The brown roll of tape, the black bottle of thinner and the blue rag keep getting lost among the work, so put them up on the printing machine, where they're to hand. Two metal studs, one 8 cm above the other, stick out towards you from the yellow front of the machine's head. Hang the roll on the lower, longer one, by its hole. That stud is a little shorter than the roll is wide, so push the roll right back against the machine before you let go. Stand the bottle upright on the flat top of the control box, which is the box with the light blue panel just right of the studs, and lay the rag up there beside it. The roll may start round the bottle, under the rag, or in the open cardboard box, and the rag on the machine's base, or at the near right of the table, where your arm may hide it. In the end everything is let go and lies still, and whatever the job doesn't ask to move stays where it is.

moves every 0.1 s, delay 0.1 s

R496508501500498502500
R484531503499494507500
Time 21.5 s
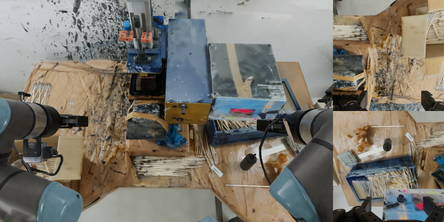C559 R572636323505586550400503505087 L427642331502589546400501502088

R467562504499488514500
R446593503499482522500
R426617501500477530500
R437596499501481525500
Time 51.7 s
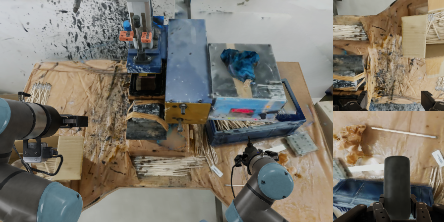C559 R573699326518582554403524495044 L427642331502589546400501502088

R481417473517510485490
R485434479513508489490
R486430482514508490490
R487426486515508491490
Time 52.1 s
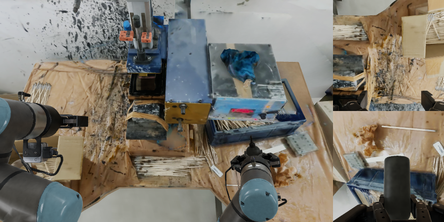C559 R569681320532572561407536506044 L427642331502589546400501502088

R487417489518509491490
R488409494520510492490
R491428496516507494490
R492425500517507495490
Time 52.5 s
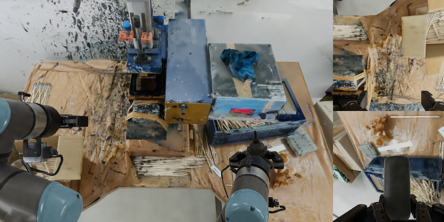C559 R567662317542561567411541518044 L427642331502589546400501502088

R494423505518507496490
R495416510521508497490
R497410517523508498490
R498430515519506499490
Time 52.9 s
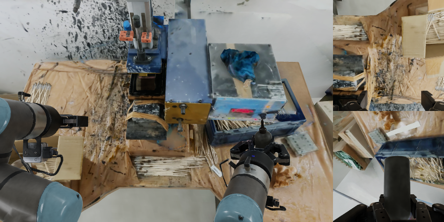C559 R565644318549549573414541530044 L427642331502589546400501502088

R499429519520506500490
R501428525521506502490
R503422531524507503490
R506417539526507505490
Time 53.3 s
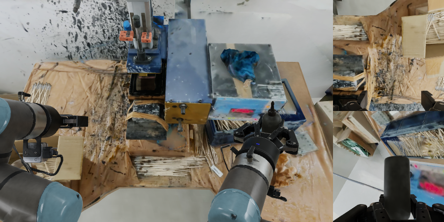C559 R565626323553536577416536541044 L427642331502589546400501502088

R505436531521505504490
R506435535522504505490
R504454525516503504490
R503468518512502503490
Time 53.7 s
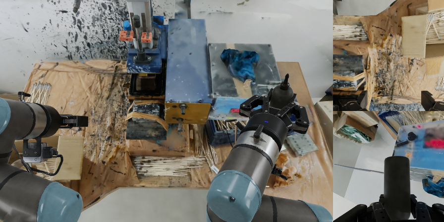C559 R567609331556523580417524551044 L427642331502589546400501502088

R502481510507501501490
R500491505504500501490
R500495502
R499498501
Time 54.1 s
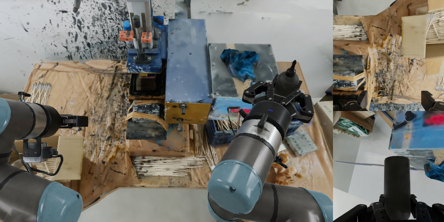C559 R568603335557517581418519554044 L427642331502589546400501502088

hold
hold
hold
R502507517502500504490
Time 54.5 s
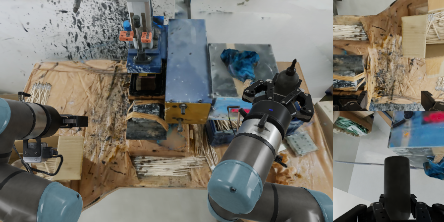C559 R567602335556517581417518554044 L427642331502589546400501502088

R507521547508499513490
R509529562510498517490
R508526555509498515490
R506519539506499511490
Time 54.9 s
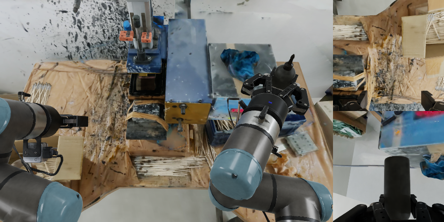C559 R569606343554517582416509554044 L427642331502589546400501502088

R504511522504500506490
R502506511502500503490
R501503505
R501501502
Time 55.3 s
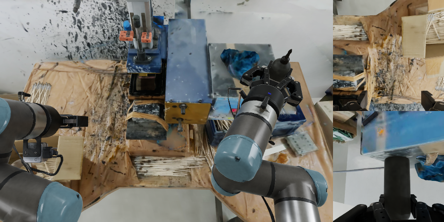C559 R570609350552517583415500553044 L427642331502589546400501502088

hold
hold
hold
hold
R500500499500500500536 L500500500500500500466
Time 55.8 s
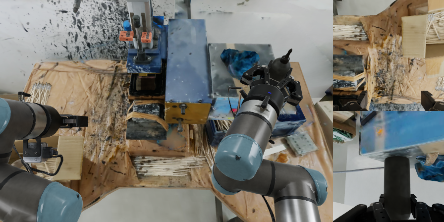C559 R570610351552517583415500553044 L427642331502589546400501502088

R500500499500500500536 L500500500500500500466
R500500499500500500536 L500500500500500500466
R500500500500500500536
R497497496500500500534 L500500500500500500481
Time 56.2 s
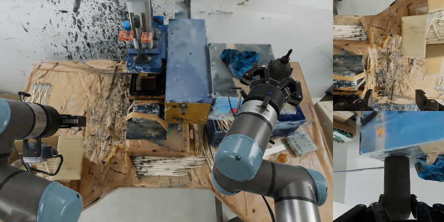C559 R570609351552517583415500553053 L427642331502589546400501502066

R494494492500500500518
R492491488
R490488485
R491488486
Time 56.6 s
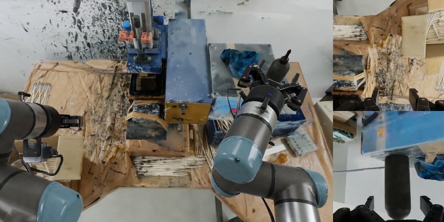C559 R569608349553517583415500553080 L427642331502589546400501502054

R491488486
R491488487
R491489487
R492489488
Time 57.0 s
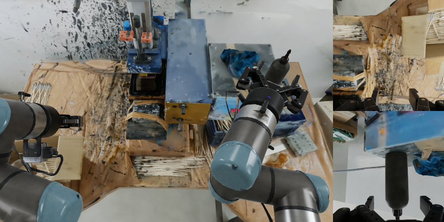C559 R567606346553517583415500553080 L427642331502589546400501502054

R492490489
R493491490
R493492491
R494492492
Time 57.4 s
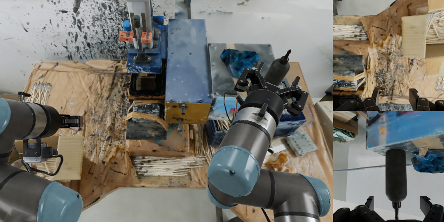C559 R565604343553517583415500553080 L427642331502589546400501502054

R495493493
R495493493
R496494494
R496495495
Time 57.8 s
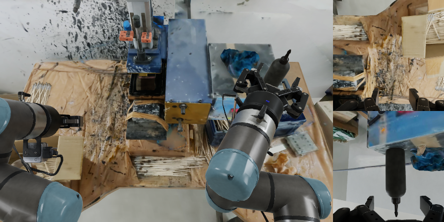C559 R564602341553517583415500553080 L427642331502589546400501502054

R496495495
R497495496
R497496496
R497496497
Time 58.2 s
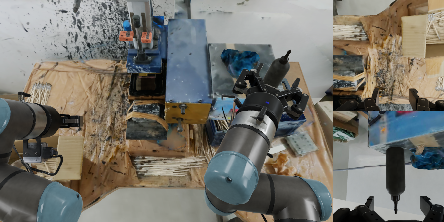C559 R563601340553517583415500553080 L427642331502589546400501502054

R497496497
R497496497
R497496497
R498497497
